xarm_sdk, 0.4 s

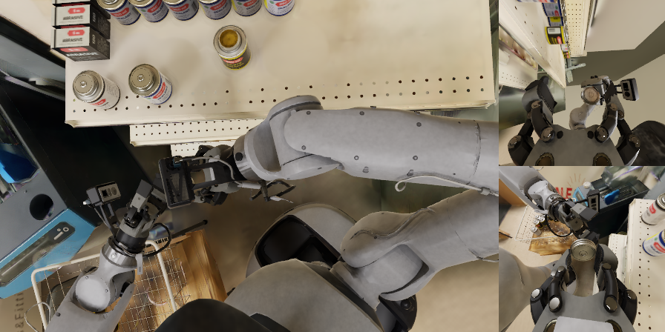R 335 -84 138, 40 77 -50, 87 -50 -7, 43. L 384 -46 105, 25 -96 15, -3 15 99, 94. Camera 204 -217 715, 13 5 -99, -70 -70 -13
right.set_servo_cartesian([334.6, -83.9, 137.7, -171.7, -59.8, 53.0])
right.set_gripper_position(304)
left.set_servo_cartesian([384.4, -45.6, 104.6, 81.5, 0.3, 14.6])
left.set_gripper_position(659)

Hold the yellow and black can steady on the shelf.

right.set_servo_cartesian([318.8, -105.3, 140.2, -175.5, -54.5, 55.4])
right.set_gripper_position(0)
left.set_servo_cartesian([396.4, -87.5, 102.1, 87.3, -16.7, 16.9])
left.set_gripper_position(667)
